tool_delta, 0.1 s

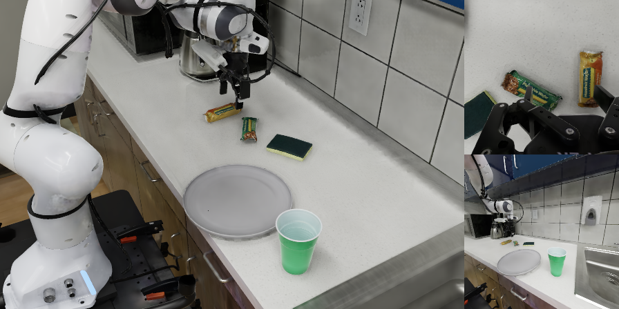R -11 725 1247, -8 100 -1, -49 -3 87, 88. Camera 818, -1 59 81, 100 1 0

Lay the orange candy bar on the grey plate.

R489562509503493496501
